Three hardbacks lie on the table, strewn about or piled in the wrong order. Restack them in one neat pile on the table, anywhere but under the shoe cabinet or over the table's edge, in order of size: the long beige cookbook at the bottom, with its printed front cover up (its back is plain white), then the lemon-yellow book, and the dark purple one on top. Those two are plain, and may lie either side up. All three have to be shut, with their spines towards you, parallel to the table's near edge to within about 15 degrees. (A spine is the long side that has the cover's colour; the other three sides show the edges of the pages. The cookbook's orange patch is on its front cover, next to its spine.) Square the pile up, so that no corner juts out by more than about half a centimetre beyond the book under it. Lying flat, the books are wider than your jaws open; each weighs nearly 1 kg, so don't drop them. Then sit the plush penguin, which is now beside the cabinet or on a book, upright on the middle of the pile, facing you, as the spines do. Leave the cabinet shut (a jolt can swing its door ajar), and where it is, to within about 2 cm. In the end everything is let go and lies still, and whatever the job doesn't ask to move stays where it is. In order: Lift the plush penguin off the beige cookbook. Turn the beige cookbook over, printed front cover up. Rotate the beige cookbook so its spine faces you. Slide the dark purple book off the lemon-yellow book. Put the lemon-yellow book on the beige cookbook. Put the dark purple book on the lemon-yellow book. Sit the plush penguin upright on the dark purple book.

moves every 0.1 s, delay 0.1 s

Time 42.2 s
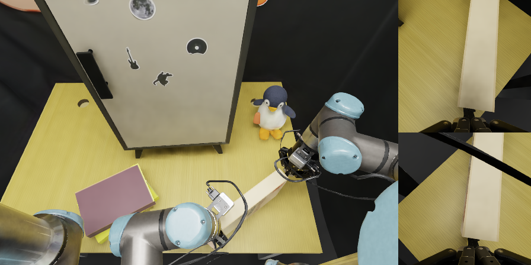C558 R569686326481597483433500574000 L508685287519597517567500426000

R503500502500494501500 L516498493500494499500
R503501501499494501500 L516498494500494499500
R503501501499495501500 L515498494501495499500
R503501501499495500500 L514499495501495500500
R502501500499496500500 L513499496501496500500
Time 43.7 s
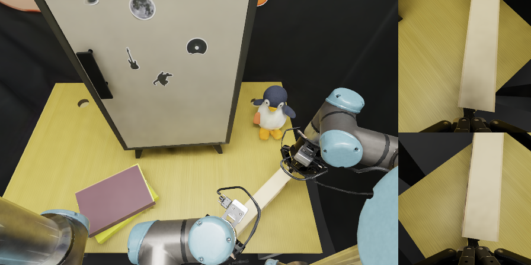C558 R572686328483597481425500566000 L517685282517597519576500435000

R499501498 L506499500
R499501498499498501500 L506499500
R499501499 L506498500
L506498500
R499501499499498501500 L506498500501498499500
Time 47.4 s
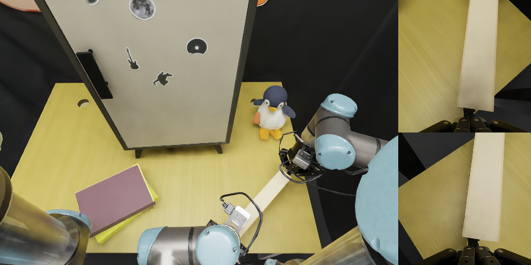C558 R573692329484597480422500562000 L520692281517597520578500437000

R485501510 L489500514
R483501513 L486499517
R481501514 L485499518
R481502514 L484499519
R480502514 L484499519
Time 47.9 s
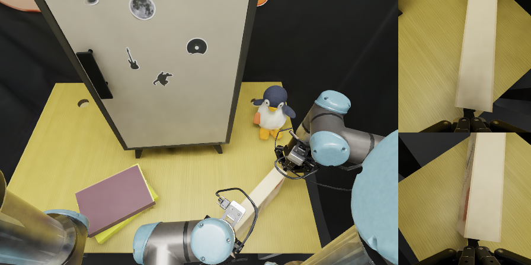C558 R570692333485597481422500562000 L516692284516597520578500437000

R480502514 L484499519
R480503514 L484500519
R480503514 L484500519
R480504514499500502500 L484501519
R479505514500500502500 L484502519
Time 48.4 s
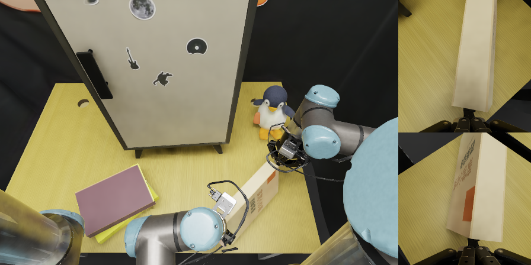C558 R565693337485597481422500562000 L512693289516597520578500437000

R479506514501500503500 L485503519
R479507514501500503500 L485503519
R480507515502500503500 L485504519
R480508514502500504500 L486505518
R480509514502500504500 L486506518
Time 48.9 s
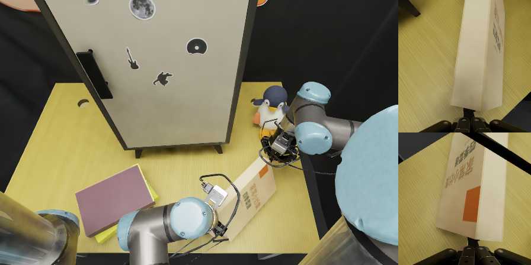C558 R560694343483597483422497563000 L506694295516597520578500437000

R480509514502500504500 L486506518
R480510514502500504500 L486507518
R480511514502500503500 L486508518
R481512513502500503500 L486509518
R481513513502500503500 L486510517
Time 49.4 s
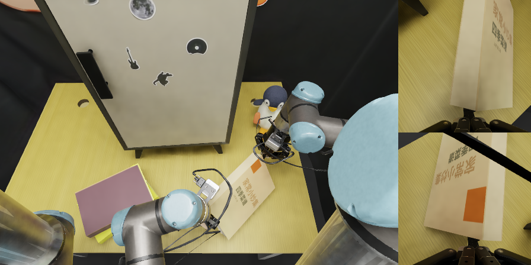C558 R555697348480597486422493562000 L501696300516597520578500437000

R481514512502500504500 L487511517
R482515512502500504500 L487512516
R482516511502500504500 L488513516
R483517510502499504500 L489514515
R484518510502499504500 L490515514
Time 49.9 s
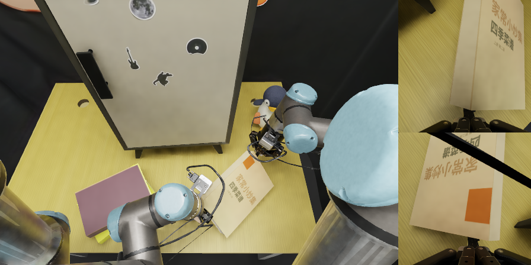C558 R551700352477597489423489562000 L497700304516597520578500437000

R484519509502499504500 L490516514
R485520508502500504500 L491517513
R486521507503500504500 L492518512
R487522506503500504500 L492519511
R487522506503500505500 L493519511
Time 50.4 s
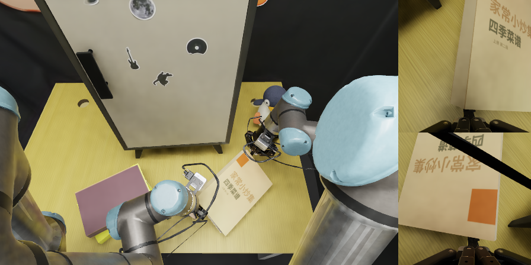C558 R547706356473596492423484562000 L493705308516597520578500437000

R488523505502500505500 L494520510
R488524504502500505500 L494520509
R489524503502499504500 L495521508
R490525502502500504500 L496521508
R491523501501500503500 L497519507
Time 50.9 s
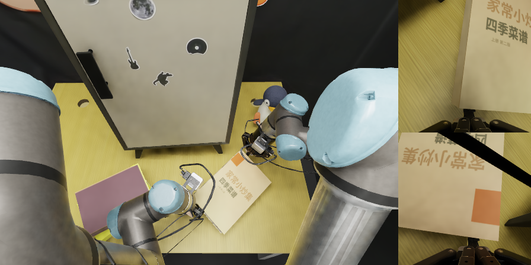C558 R545711359470595496424478561000 L491711310516597520578500437000

R493521500 L498517506
R494516499 L499513505
R496512498 L501509504
R496509498 L502506503
R497507498 L502504502
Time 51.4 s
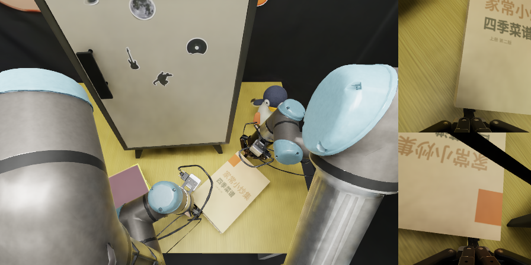C558 R543717360468595497424476561000 L489717311516597520578500437000

R497506498 L502503502
R498505498 L502503502
R498504499 L501502501
R499503499 L501502501
R500502500 L500501500
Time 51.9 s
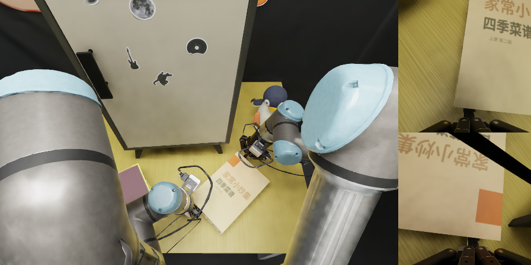C558 R543718360468595497424476561000 L489718312516597520578500437000

R500501501 L499501499
R502500502 L497500497
R504499504 L495499495
R504478504 L495484495
R504457504 L495469496
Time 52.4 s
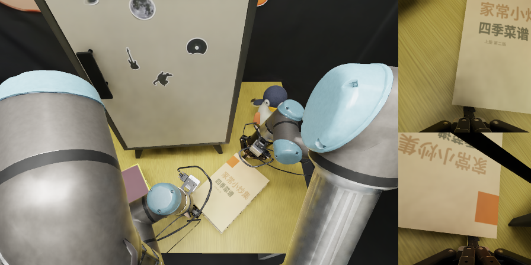C558 R543718360467594497424476561000 L489718311517596520578500437000

R503453503 L496468497
R502456502 L497474498
R501466501 L498482499
R501474500 L498489499
R500479500 L498493500
